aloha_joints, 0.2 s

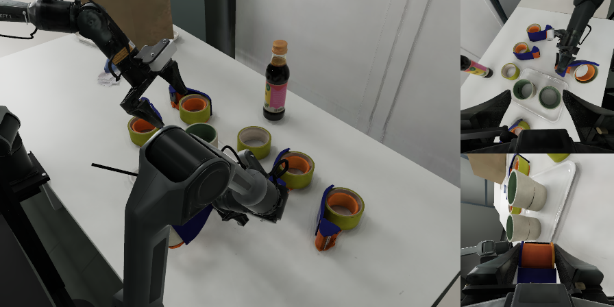R joints 3 107 -45 70 62 -63, 277 -108 83, 0 82 -57, 22 -56 -80, 58. L joints -35 84 -70 -18 45 39, 293 29 230, 36 -49 -80, -90 -41 -15, 99. Camera -74 -582 749, 48 54 -69, 75 -66 0
[-0.617, 1.460, -1.220, -0.314, 0.792, 0.674, 0.99, 0.046, 1.864, -0.793, 1.225, 1.080, -1.102, 0.58]

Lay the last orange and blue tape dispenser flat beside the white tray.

[-0.617, 1.460, -1.220, -0.314, 0.792, 0.674, 1.00, 0.044, 1.894, -0.772, 1.258, 1.051, -1.169, 0.17]
